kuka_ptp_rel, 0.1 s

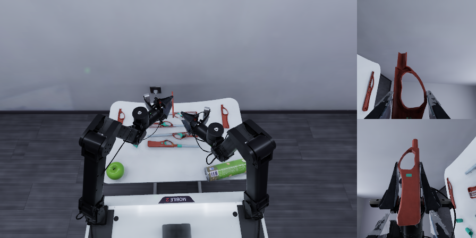R joints 29 113 33 80 -16 90, 384 -41 185, 71 70 -4, -5 0 -100, 46. L joints -27 126 57 68 18 -90, 468 7 184, 71 -71 -4, 6 0 100, 36. Camera -96 -13 996, 50 -1 -87, -4 -100 -1

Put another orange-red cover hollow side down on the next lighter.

R: PTP_REL {A1 0.28, A2 1.05, A3 2.27, A4 -1.25, A5 -0.06, A6 0.00}
L: PTP_REL {A1 0.00, A2 0.10, A3 0.04, A4 -0.04, A5 -0.07, A6 0.01}
L: GRIP(24.9)
